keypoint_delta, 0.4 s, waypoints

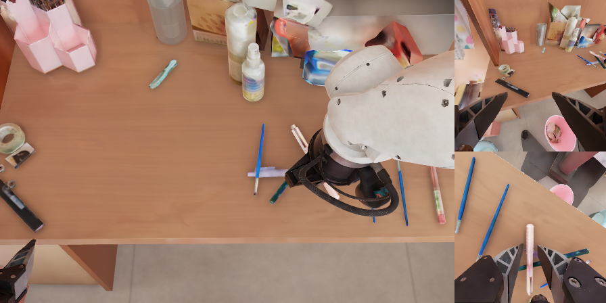R 109 684 329, -8 98 16, -89 0 -46, 24. L -304 604 202, 21 59 78, 96 1 -27, 80. Camera 703, -3 88 47, 100 4 0

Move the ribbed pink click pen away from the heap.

R500500500483501491517501509
